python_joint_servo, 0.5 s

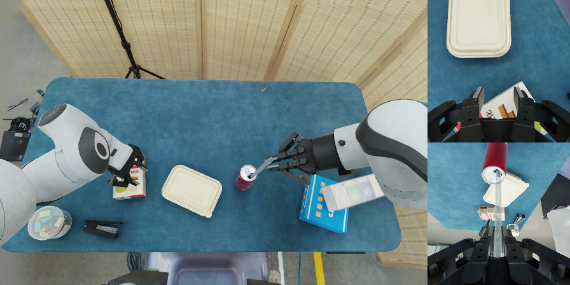R joints 25 -21 -29 -144 42 114 12, 403 -129 299, -5 74 -67, -99 -13 -7, 9. L joints -1 -1 11 -149 -25 136 94, 390 265 108, -11 -32 -94, -94 33 0, 41. Camera 209 17 840, 40 1 -92, 9 -100 2
right.servo_j([0.435, -0.361, -0.509, -2.522, 0.725, 1.984, 0.213])
right.gripper.move(0.009)
left.servo_j([-0.024, -0.015, 0.192, -2.607, -0.442, 2.367, 1.638])
left.gripper.move(0.041)

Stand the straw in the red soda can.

right.servo_j([0.437, -0.333, -0.514, -2.538, 0.748, 2.005, 0.174])
right.gripper.move(0.000)
left.gripper.move(0.042)
